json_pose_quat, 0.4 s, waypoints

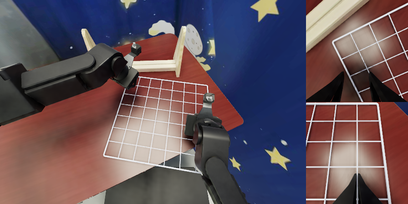R 419 -139 13, 64 -11 -76, -17 -99 0, 2. L 551 111 67, 30 -17 -94, -58 -81 -4, 42. Base. Camera 219 24 476, 51 -1 -86, -1 -100 0
{"right": {"position": [0.419, -0.139, 0.013], "rotation": [0.029, 0.934, -0.079, 0.346], "gripper": 0.002}, "left": {"position": [0.551, 0.111, 0.067], "rotation": [0.035, 0.936, -0.304, 0.171], "gripper": 0.042}, "base": [0.000, 0.000, 0.000]}

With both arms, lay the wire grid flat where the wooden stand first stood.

{"right": {"gripper": 0.000}, "left": {"position": [0.478, 0.112, 0.064], "rotation": [0.015, 0.962, -0.089, 0.256], "gripper": 0.035}}
